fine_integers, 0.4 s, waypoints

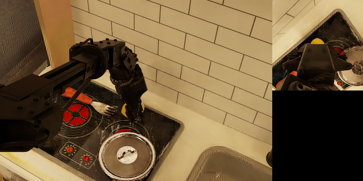R 409 23 34, 16 -13 -98, -66 -75 -1, 30. Camera 39 -193 591, 56 32 -76, 49 -87 0
40916,2256,3412,28638,-10881,3030,3019

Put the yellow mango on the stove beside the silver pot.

40731,2432,2491,28594,-10796,2969,0
